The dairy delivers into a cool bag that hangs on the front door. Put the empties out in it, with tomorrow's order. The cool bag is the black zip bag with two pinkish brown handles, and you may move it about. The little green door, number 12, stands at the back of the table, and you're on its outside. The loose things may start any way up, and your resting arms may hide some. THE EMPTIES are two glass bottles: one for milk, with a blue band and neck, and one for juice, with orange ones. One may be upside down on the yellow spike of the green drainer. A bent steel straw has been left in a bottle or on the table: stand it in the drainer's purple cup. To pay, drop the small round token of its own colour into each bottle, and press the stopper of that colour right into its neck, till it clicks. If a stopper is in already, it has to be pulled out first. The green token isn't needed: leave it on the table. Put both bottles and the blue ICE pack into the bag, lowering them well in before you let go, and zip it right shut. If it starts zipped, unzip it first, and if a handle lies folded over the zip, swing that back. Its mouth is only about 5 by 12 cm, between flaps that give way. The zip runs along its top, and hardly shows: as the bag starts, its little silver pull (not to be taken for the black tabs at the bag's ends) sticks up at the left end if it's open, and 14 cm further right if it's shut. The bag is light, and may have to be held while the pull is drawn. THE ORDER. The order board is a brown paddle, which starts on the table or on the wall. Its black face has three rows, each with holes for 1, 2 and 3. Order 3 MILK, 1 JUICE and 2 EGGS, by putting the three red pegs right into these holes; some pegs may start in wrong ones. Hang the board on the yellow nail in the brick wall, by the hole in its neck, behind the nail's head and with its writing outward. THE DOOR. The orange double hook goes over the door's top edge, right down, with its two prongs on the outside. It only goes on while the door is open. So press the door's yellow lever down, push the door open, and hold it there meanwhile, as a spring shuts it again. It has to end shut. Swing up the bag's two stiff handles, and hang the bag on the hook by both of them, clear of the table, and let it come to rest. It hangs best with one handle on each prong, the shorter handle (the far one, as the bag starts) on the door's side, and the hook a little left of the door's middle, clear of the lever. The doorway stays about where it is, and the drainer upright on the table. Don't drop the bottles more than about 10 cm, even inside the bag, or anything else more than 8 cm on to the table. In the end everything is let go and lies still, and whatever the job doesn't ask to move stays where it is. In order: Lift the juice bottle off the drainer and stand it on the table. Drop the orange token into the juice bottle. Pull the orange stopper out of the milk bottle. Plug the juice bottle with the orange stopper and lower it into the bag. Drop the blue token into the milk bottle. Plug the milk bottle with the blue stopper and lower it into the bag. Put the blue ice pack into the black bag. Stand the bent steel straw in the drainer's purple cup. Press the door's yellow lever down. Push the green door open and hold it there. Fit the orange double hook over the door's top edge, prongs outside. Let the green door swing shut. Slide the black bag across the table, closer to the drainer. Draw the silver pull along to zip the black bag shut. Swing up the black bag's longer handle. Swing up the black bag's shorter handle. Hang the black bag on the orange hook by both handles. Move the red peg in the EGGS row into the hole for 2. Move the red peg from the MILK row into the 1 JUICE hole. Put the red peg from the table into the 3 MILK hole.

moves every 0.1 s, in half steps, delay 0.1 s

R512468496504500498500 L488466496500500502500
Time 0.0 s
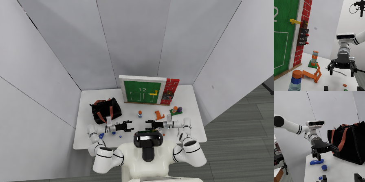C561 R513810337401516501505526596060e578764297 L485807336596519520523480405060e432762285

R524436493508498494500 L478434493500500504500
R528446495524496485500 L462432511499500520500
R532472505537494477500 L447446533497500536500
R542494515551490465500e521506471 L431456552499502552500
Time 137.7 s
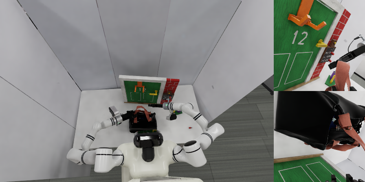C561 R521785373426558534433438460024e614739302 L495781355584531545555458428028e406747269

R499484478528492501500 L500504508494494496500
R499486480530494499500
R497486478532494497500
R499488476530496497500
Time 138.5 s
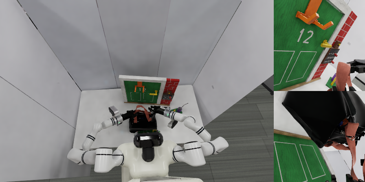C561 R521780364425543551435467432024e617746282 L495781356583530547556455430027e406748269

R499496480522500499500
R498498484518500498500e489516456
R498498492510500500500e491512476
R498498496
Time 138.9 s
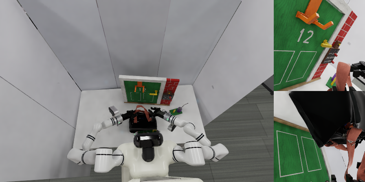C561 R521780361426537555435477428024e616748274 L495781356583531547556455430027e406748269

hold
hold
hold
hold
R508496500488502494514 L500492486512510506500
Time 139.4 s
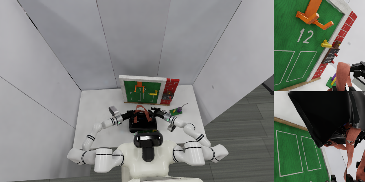C561 R521779361426537556435477428024e616748275 L495781356583531547556455430027e406748269

R520492501478504487512 L499484472524522513500
R524492509477504477508 L499478456538534517500
R520502511471508473500 L501478448547540521500
R511504520467510469500 L504486442551540521500
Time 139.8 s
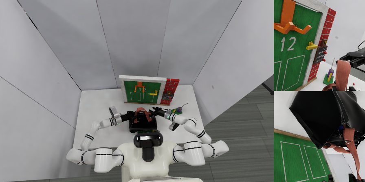C561 R524779361434556550428469439036e616744286 L496778348588530535541483411027e406747268

R507506524463512467500 L504490440556538519500
R507506526463512467500 L504498442554534517500
R505506524461512467500 L505502446554532515500
R501510520461514465500 L505508454546528511500
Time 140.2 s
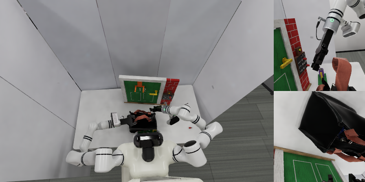C561 R526782365454582534415470456036e607735313 L496777336592531524515528405027e406748266

R496512516463516465500 L503510462538522509500
R488516508465518465500 L501508474530516507500
R484518504467518467500 L501506480522512505500
R484516502473514471500 L500502490512506502500
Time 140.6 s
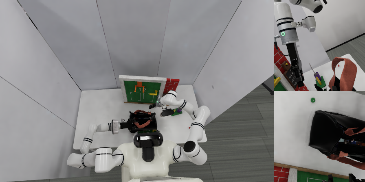C561 R525786367479597515405483475036e588722330 L497778330593531519501549413027e408749263

R486514500477512475500 Le508508496
R488510498482508482500 Le508508498
R490508498488508488500
R496504498494504494500
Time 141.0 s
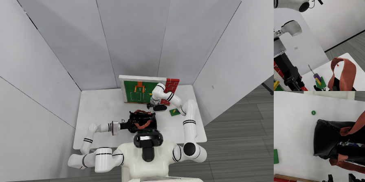C561 R523789368493600503401494484036e573717335 L497778329593531518500551414027e409750263

hold
hold
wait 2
R496524502
R494546504
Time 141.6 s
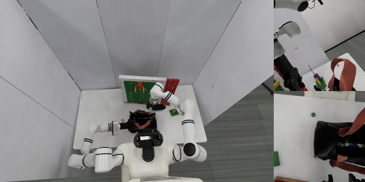C561 R523790368494600502401495484036e570717335 L497778329593531518500551414027e409750263

R494560502
R496564500
R496562500
R496554500
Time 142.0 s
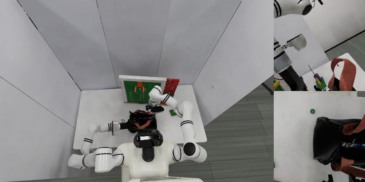C561 R522802368494600502401495484036e569722334 L497778329593531518500551414027e409750263

R496538500
R498530500
R498528500
R500526500
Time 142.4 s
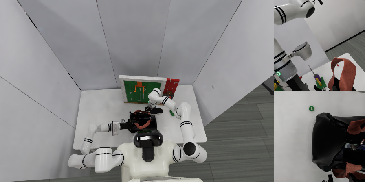C561 R521809368494600502401495484036e567726333 L497778329593531518500551414027e409750263

R500518500
R500514502
R500512502
R500514500
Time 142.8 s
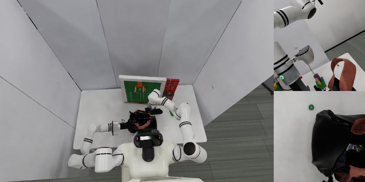C561 R521812368494600502401495484036e567728333 L497778329593531518500551414027e409750263

R500514500
R500514500
R500512500
R500508500500500500483
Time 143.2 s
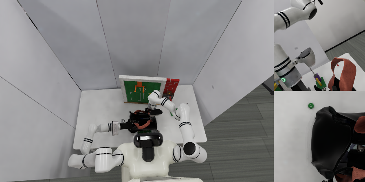C561 R521814368494600502401495484036e566728332 L497778329593531518500551414027e409750263

R500504498498500500483
R500502498498500500488
R500500500500500500494
R500500498500502500494
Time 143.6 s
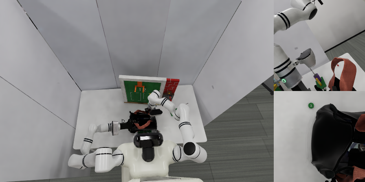C561 R521815368494600502401495484025e566729332 L497778329593531518500551414027e409750263

R500500498500502500494
R500502500500500500504
hold
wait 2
R502488512502502494500
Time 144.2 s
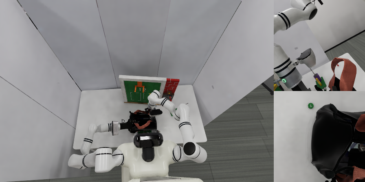C561 R521815368494600502401495484025e565728332 L497778329593531518500551414027e409750263

R505478524504506488500
R503468530506514494500
R499466526504520504500
R501462522506524516500
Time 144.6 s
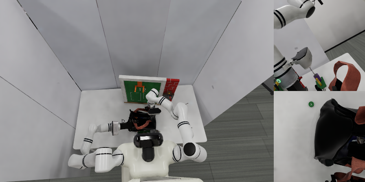C561 R522811372498600504400499493026e565726333 L497778329593531518500551414027e409750263

R501460522505526524500
R504462518507520532500
R503462520509518534490
R502462514509512536490
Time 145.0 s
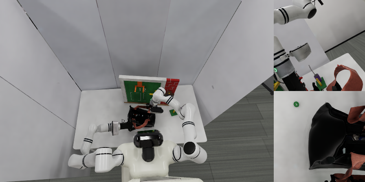C561 R522804374480598509402479507028e578728331 L497778330593531519500551414028e409750263

R498462510511508538490
R496464506515502538490
R502466504517498536490
R500466502519496535490 L498496514484492496500
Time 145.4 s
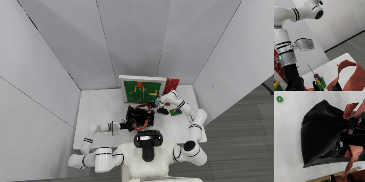C561 R521797375455588518411454504027e594735323 L497778329593531518500551414027e408750263

R502468500523496531490 L495492528468484493500
R504472492525490525500 L495488540458480491500
R504470490526488519500 L495488544454476489500
R504470490528488515500e526534441 L495492550454472487500
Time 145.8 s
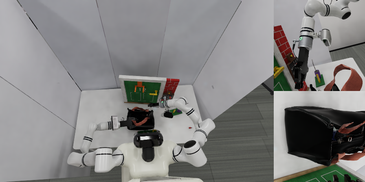C561 R521791374439574528422439488016e603742312 L496777337592531523517522404027e407749266

R500500500500500500500 L500500500500500500500
R500500500500500500500 L500500500500500500500
R496486502512492502500 L500498508484492496500
R504494500 L500496510
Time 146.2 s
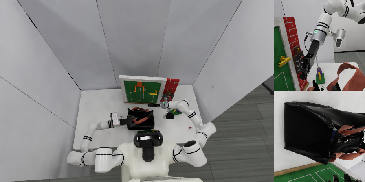C561 R521790373436571530423438481016e605744308 L495777339592531526523512404027e407748267

R502496502
R502496504
R502496504
R502496504
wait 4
R498496500494500490520 L492500502514502504500
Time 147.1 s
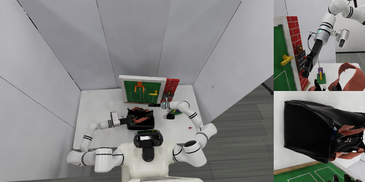C561 R521790373436570530424438481016e605743309 L496777339592531526523512403027e407748266

R498492502489500478520 L484502502526502509500
R498490502487496470513 L480504501530502509500
R500492504487496468500 L480504501530502509500
R500494502493496480500 L488502502516500504500
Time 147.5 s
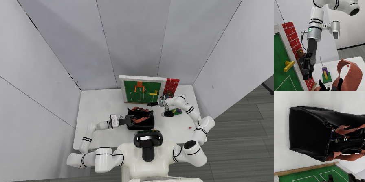C561 R521788374449583523414451487036e600735319 L492777340590531530519534408027e407749263

R500498502491496480500 L492500500510500504500
R504504500485498472500 L492500500514500504500
R496498502485496470500 L492502502510500502500
R494504500483496468500 L496502502
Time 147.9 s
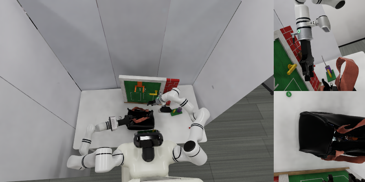C561 R521788375464592515407466490036e589726329 L491777340590531532518542411027e408749261

R494508498483498470500
R494508496485496474500
R496508496489496480500
R496506496490498484500
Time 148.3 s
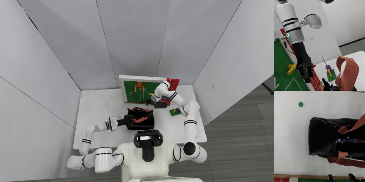C561 R521789375482598504402482491036e575718335 L491777340590530532518542411027e408750261

R498504496494498490500 L500500500500500500473
R498504494 L500500500500500500473
R500504496 L500500500500500500485
R502504496 L500500500500500500486
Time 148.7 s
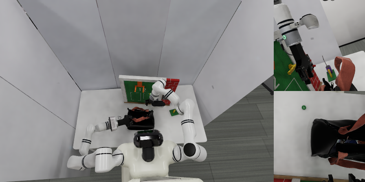C561 R520789375485599502401486491036e569715336 L491777340590530532518542411015e408750261

R502504496 L500500500500500500486
R502504496
R502504498 L500502500
L500504500
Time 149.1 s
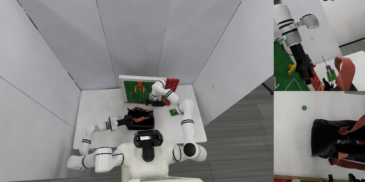C561 R520789375486599502401486490036e569715336 L491777340590530532518542411015e408750261

L500504498
hold
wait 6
R496520498
R492540498
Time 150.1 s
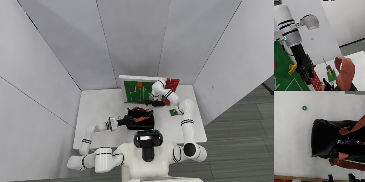C561 R520791375486599502401487491036e568716336 L491777340590530533518542411015e408750261

R490552498
R490554498
R490556500
R488552500
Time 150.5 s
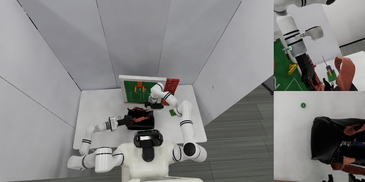C561 R519802374486599502401487490036e567721335 L491777340590530533518542411015e408750261

R492536500
R492530500
R494528502
R494526500
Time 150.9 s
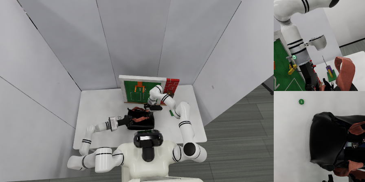C561 R518809374486599502401487490036e565724334 L491777340590530533518542411015e408750261

R496518502
R496514502
R496512502
R494512502
